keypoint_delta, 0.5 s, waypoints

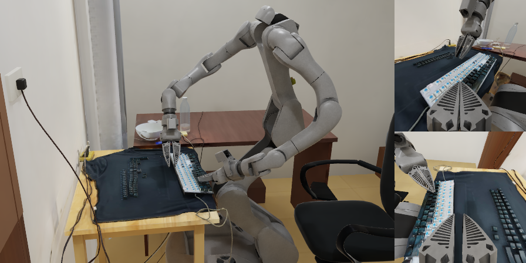R -118 804 1759, 7 81 -58, -98 -4 -17, 22. L 15 831 1658, -69 47 55, 63 0 78, 0. Camera 874, 0 34 94, 100 0 0

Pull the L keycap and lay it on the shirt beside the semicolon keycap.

R576483511511500506511503503 L500500500
